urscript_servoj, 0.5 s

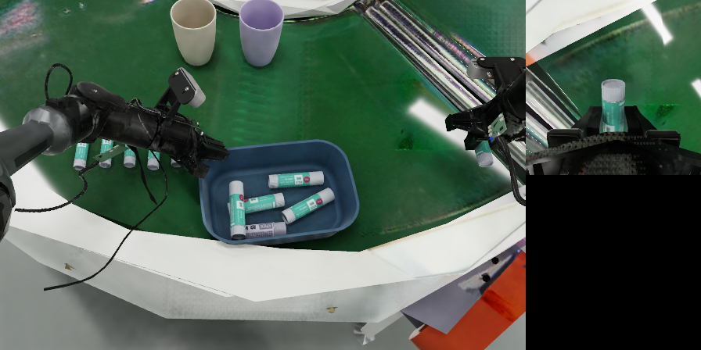R joints -16 116 -89 1 64 -14, 402 -402 94, 10 -1 -100, 1 100 -1, 22. L joints -16 126 -81 -69 52 88, 402 24 67, 10 -79 -61, 87 37 -33, 3. Camera 3 2 730, 47 -7 -88, -3 -100 6
servoj([-0.2721, 2.0248, -1.5538, 0.0204, 1.1252, -0.2417]) # right
rq_move(188) # right
servoj([-0.2827, 2.1956, -1.4053, -1.2021, 0.9081, 1.5349]) # left
rq_move(245) # left

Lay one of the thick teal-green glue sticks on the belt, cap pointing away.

servoj([-0.3214, 2.1161, -1.4330, 0.0419, 0.9167, -0.3225]) # right
rq_move(203) # right
rq_move(255) # left
